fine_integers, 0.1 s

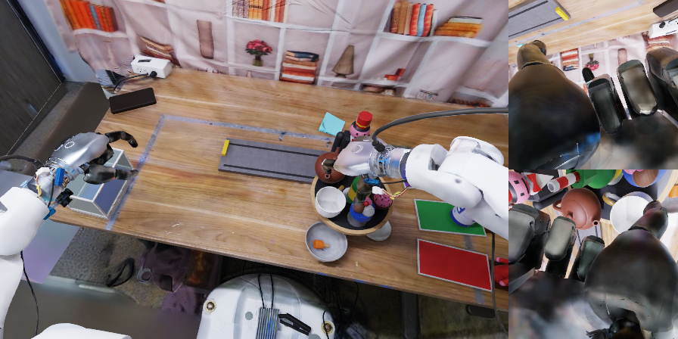R 428 -121 256, -7 6 -100, -77 -64 1, 82, tips 34 -121 242, 33 -220 241, 36 -145 142, 59 -145 137, 72 -151 118. L 404 383 271, 38 -40 -83, 91 31 27, 58, tips -50 140 227, -49 210 224, -21 160 127, 2 159 126, 18 171 111. Camera 30 28 884, 54 9 -84, 16 -99 0
42762,-12137,25578,-28149,13237,1458,8207,3394,-12075,24197,3291,-22019,24119,3580,-14528,14207,5940,-14462,13672,7190,-15076,11825,40352,38345,27102,15634,20304,-1169,5771,-4961,14017,22667,-4875,20955,22394,-2081,15968,12669,188,15948,12642,1799,17141,11120

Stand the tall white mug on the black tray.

46522,-17096,28318,-27852,13553,1098,8375,3406,-12106,24199,3305,-21987,24123,3583,-14525,14210,5940,-14462,13672,7190,-15076,11825,40352,38357,27102,15640,20303,-1164,6017,-4964,14027,22668,-4854,20900,22392,-2080,15967,12671,187,15949,12641,1798,17142,11119
